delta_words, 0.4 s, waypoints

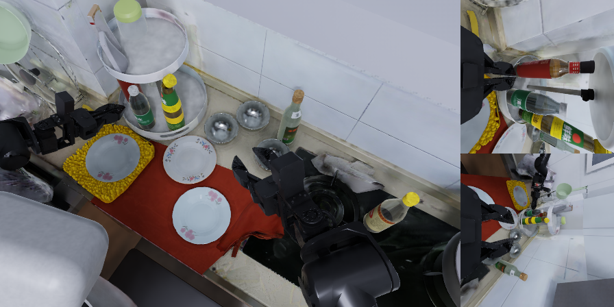R 37 679 322, -40 45 80, 89 0 45, 40. L -355 913 602, 64 40 66, 72 0 -69, 0. Camera 974, 0 90 43, 100 0 0

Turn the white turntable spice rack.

R right 0 close 1 L left 9 down 5 away 9 tipnear 1 cw 1 tipleft 1
